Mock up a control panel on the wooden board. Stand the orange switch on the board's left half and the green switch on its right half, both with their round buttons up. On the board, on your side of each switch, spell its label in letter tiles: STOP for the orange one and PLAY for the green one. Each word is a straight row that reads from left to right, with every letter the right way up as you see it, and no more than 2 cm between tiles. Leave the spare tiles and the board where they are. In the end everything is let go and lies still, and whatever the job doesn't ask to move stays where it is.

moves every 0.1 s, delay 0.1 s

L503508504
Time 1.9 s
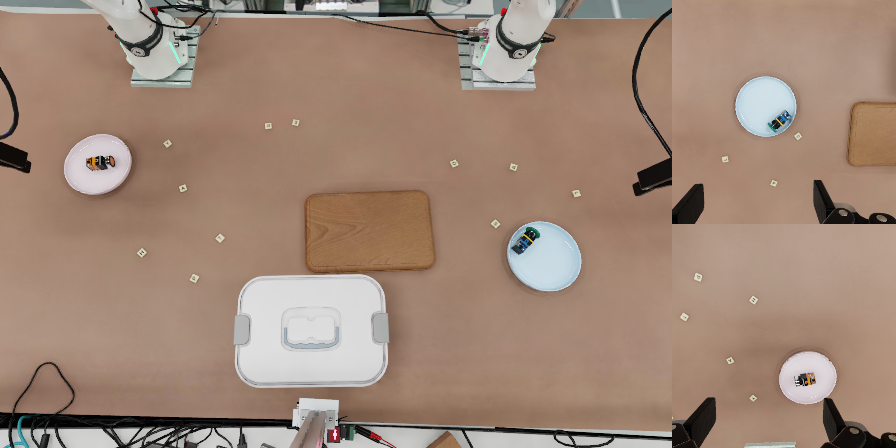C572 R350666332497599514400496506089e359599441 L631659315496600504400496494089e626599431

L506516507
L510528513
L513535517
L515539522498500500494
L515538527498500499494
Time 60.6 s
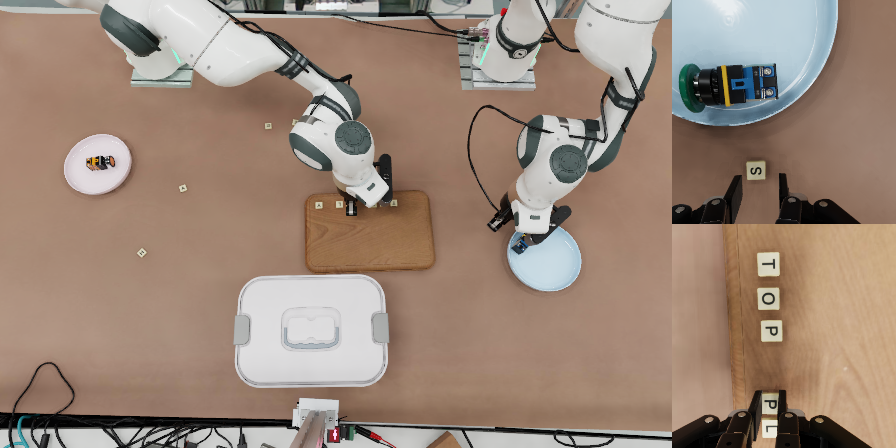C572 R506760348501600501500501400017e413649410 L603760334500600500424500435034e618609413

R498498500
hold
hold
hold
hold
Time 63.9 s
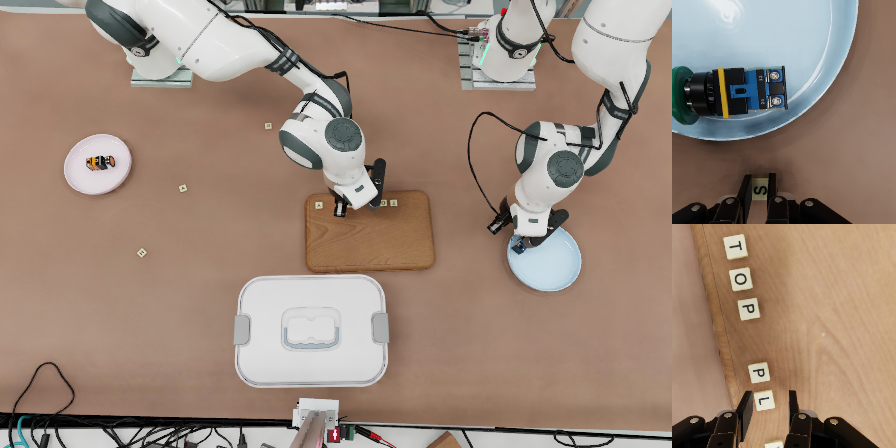C572 R499757346500600498480498402034e409642410 L605767334500600500424500435017e618612408

R438490521503531500500 L499489503501500500483
R439491521503532500500 L499481503501500500483
R440492520502532500500 L495474504501507500490
R441492520502532500500 L490467507501514500490
R442492520502532499500 L483465511501520500490
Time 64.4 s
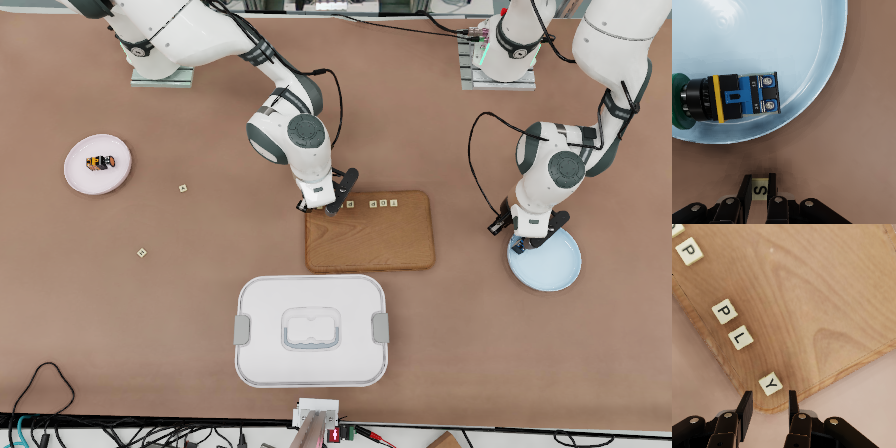C572 R482756348500600499447499415034e401629413 L605765332500600499421500438017e618612409

R442492520502532499500 L477466514501524500490
R442492520502532499500 L474471517502526500490
R442491520502532499500 L474476519502527500490
R443491520501533499500 L474480520502528499490
R443491519501533499500 L475483520501528499490
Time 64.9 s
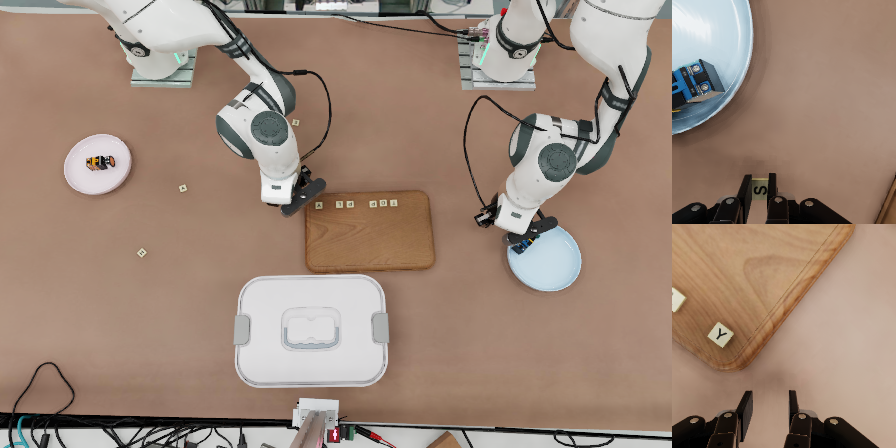C572 R465756350499600499420499440034e395621418 L596758333500600499406499466017e617609413

R444491520501533499500 L475485520501528499490
R444491520501533498500 L475486520501528499490
R444491519501532498500 L475487520502528499490
R444491519501532498500 L475487520502528499490
R445491519501533498500 L475488519502528499490
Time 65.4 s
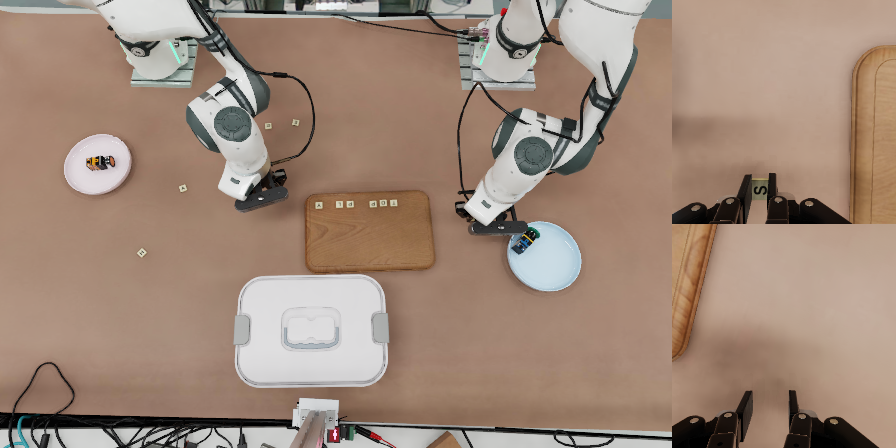C572 R447756353499600499404499473034e389614423 L585757336499600499400500503017e615608414

R446492519501533498500 L475488517501528499490
R446492520501533498500 L475488516501528499490
R447492520501533498500 L475489515501528499490
R447491519501533498500 L474489515501528499490
R447491519501533498500 L474490514501528498490
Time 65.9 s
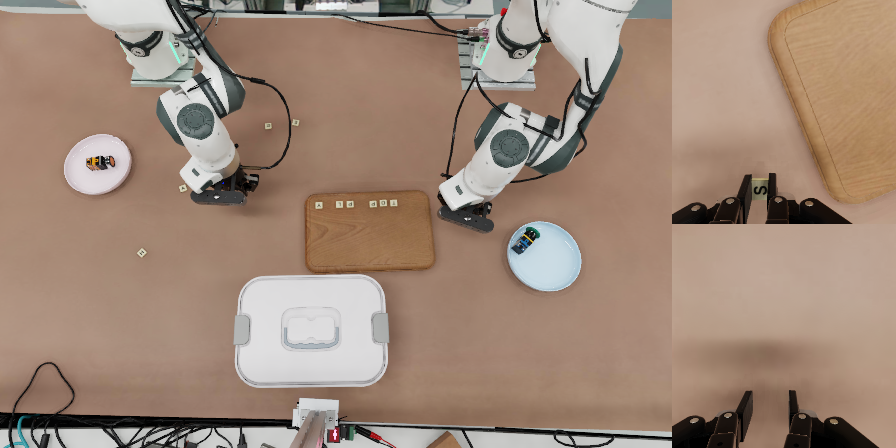C572 R430756355499600499400499510034e384609427 L574756340499600499408499539017e614608415

R448491519500533498500 L473491513501528498490
R448491519500533498500 L473492512501528498490
R449492520500533498500 L472494512502528499490
R449492520501533498500 L471496512502528499490
R450494520501533498500 L471498511502528499490
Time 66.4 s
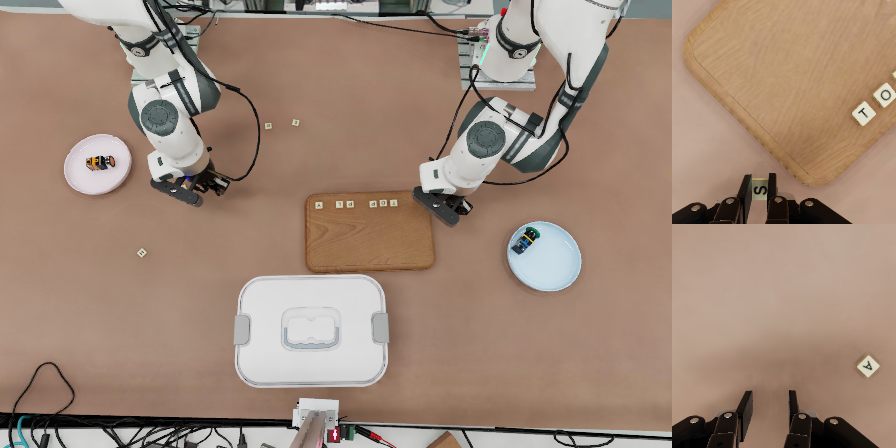C572 R413756357498600499411499545034e379605431 L564754343499600498428501569017e612608415

R451495520500533498500 L471500511502528499490
R452498520500533497500 L470501510502528499490
R455500520500531497500 L471501510502527499490
R466499518500524497500 L478500508502520499490
R473501517500524498500 L479501508502520499490
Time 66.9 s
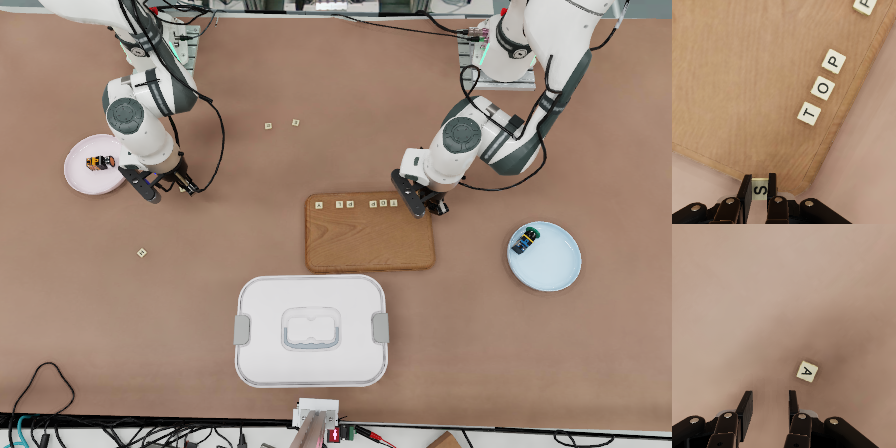C572 R396757359498600500432499573034e374603433 L553755346499600499457501590017e610610413

R479503516500525498500 L480502508501520498490
R484503515500523498500 L482502508501517498490
R488504514500519498500 L483503508501517499490
R491505512500516498500 L485503508502516499490
R493505511500514498500 L488503507502515499490
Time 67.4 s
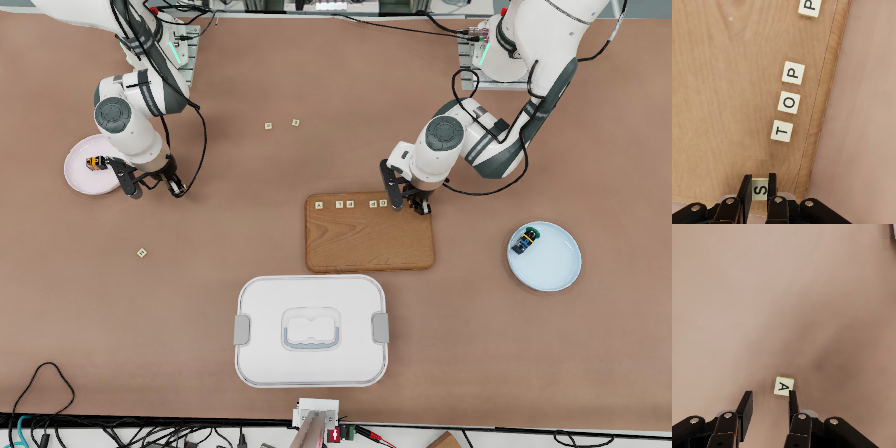C572 R390759361498600499450500586034e373603432 L547756347499600499479501598017e609612411

R493506510500513498500 L489503506502513499490
R494506510500510498500 L491504505502511499490
R494504510501508499500 L493504505501509498490
R494503509501506499500 L494505505501508498490
R495502509501506499500 L495503505501506499490
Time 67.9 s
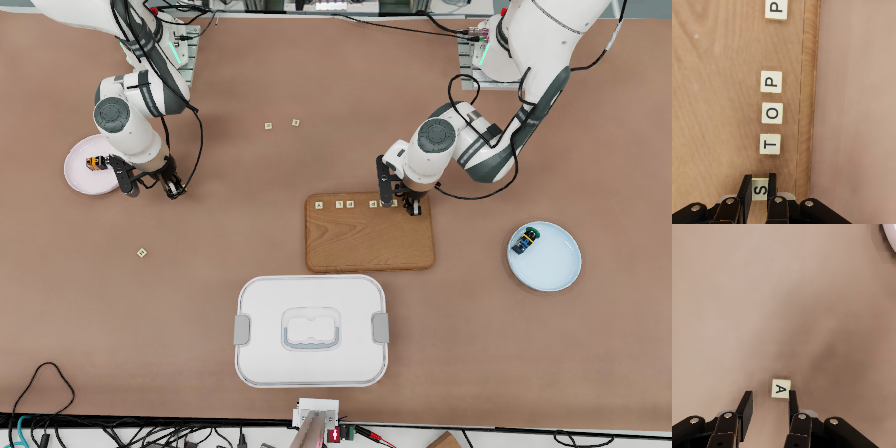C572 R389760361499600499456500590034e373604432 L544759348499600499494501600017e608614408

R495501509500506499500 L496500505501504499490
R495501509500506499500 L497498503
R496501508500504499500 L497497503
R497500506 L497496503
R499498504 L498496503
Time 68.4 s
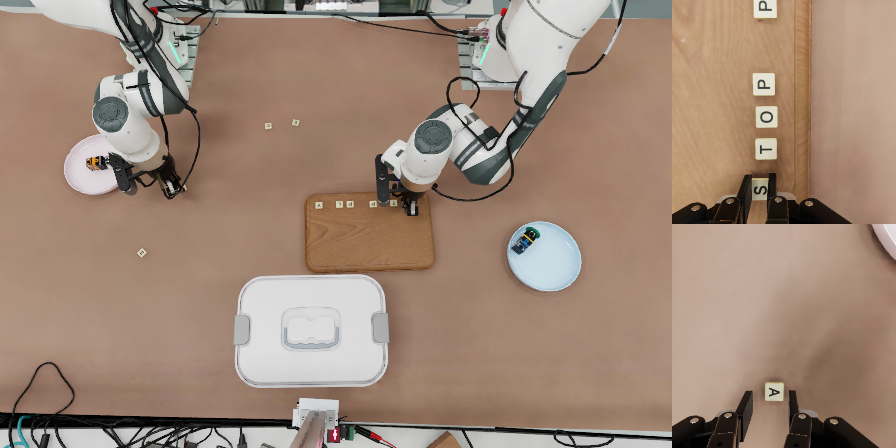C572 R388761363499600500460500592034e373604432 L543760348499600499498501600017e608615407

R500497502 L498497504
R501496501 L499497503
R501496500 L500498502
R501496500 L501498501
R501497501 L502498500
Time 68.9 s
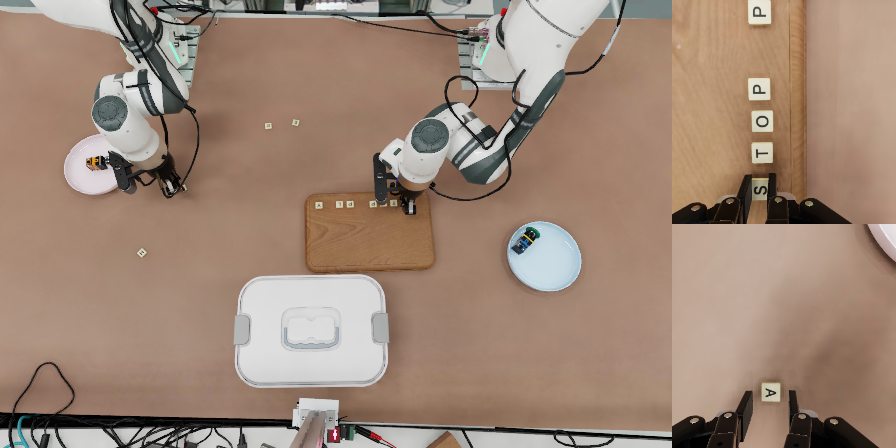C572 R388761363500600499461500592034e373604432 L542760349500600500499500600017e607615407

R500498501 L502499500
L502499500
L502499500
L502499500
L502499500
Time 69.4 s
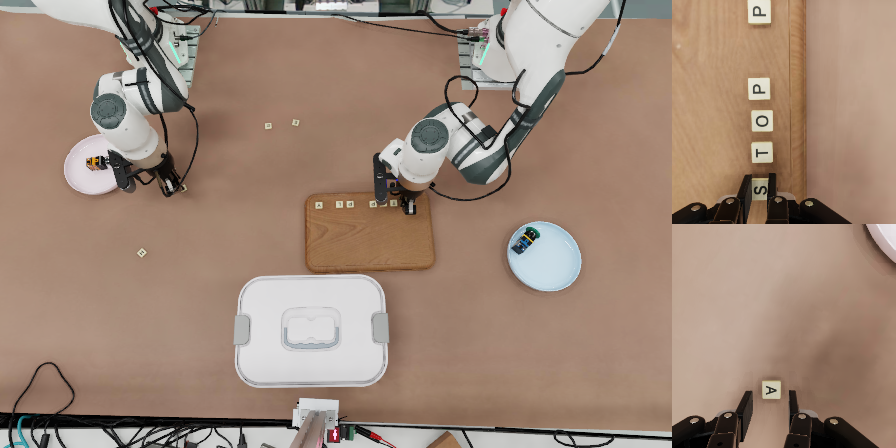C572 R388761363500600499461501592034e373603433 L543760349500600500498500600017e607615407

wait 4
L500499502
R501504500 L498501502
R501507500 L496503503
R501511500501500500495 L497505503
R501514499501500500495 L497507502
R501514499 L498508502
R501516498 L498509502
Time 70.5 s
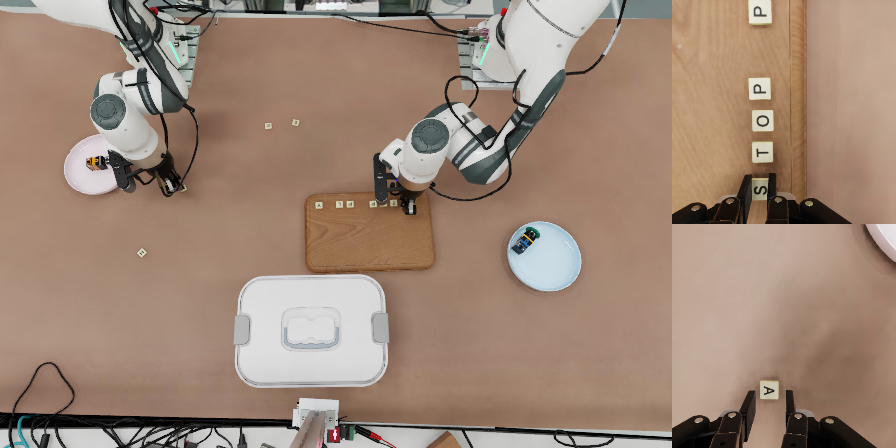C572 R388762364500600500461500592029e373603432 L542760349500600500499500600017e607615407

R502516496 L498509502
R502516494 L498509502
R502516493 L497509501
R501514492 L497509501
R501513492 L497508501
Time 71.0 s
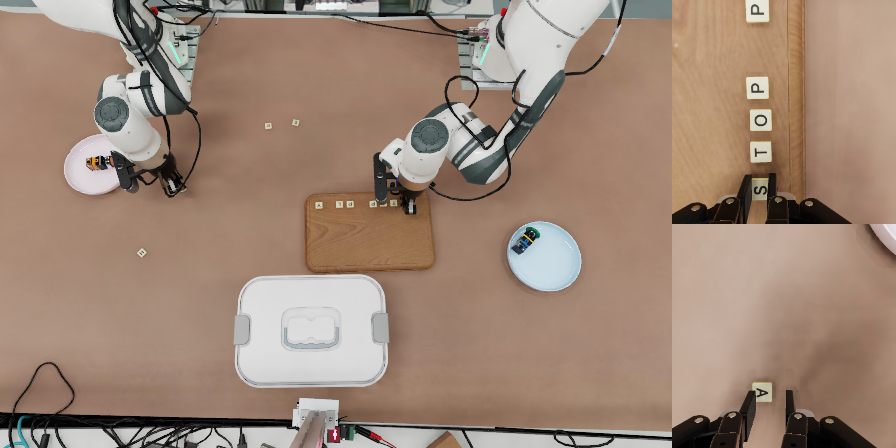C572 R388764365500600501461499592029e374604431 L543760349500600500499500600017e607615407

R501511491 L497506499
R502510491 L498504497
R502509491 L498501496
R502508491 L499500496
R502508491 L499499497
